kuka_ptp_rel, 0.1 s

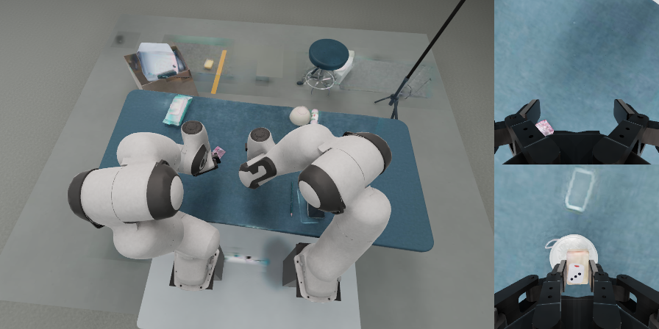R joints 44 9 -5 -149 3 157 -20, 344 25 62, 0 0 -100, 19 -98 0, 24. L joints -17 -17 22 -169 13 153 98, 325 253 104, 0 0 -100, -47 88 0, 85. Camera -185 33 1168, 46 3 -89, 8 -100 1

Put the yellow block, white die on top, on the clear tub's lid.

R: PTP_REL {A1 -0.10, A2 0.04, A3 0.06, A4 -0.01, A5 -0.01, A6 0.03, A7 -0.02}
R: GRIP(0.4)
L: GRIP(84.5)
